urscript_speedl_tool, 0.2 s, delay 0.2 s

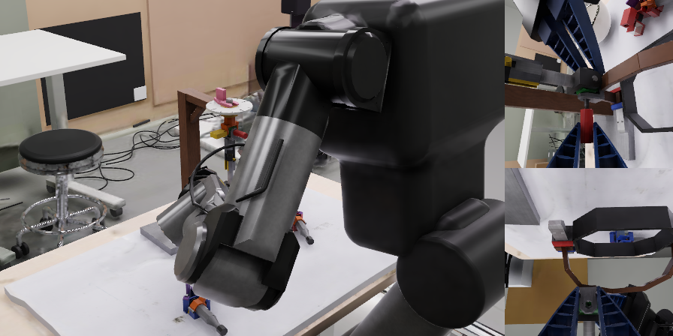R -31 611 1309, -57 59 -58, 71 0 -70, 17. L -79 605 1255, 6 35 93, 37 86 -35, 11. Camera 768, 0 40 92, 100 0 0

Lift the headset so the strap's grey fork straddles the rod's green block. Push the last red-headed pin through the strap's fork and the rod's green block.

speedl(in_tool([0.000, 0.000, 0.000, 0.00, 0.00, 0.00]), a=5) # right
rq_move(255) # right
speedl(in_tool([0.015, 0.000, 0.014, 0.00, 0.00, 0.00]), a=5) # left
rq_move(255) # left
